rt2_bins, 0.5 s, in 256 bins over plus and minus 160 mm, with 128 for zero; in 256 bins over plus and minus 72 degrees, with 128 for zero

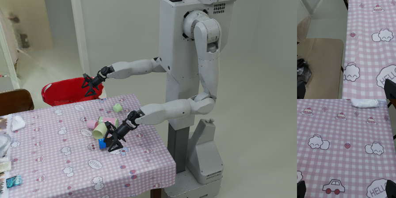R 607 -288 235, 81 -9 -58, 0 -99 15, 89. L 606 295 234, 80 8 -60, -1 -99 -14, 89. Base. Head 0 42. Camera 842 1435 1320, -32 -76 -56, -92 38 0

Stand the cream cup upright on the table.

0 128 128 128 128 128 128 2 128 128 128 128 128 128 2 131 128 128 128 128
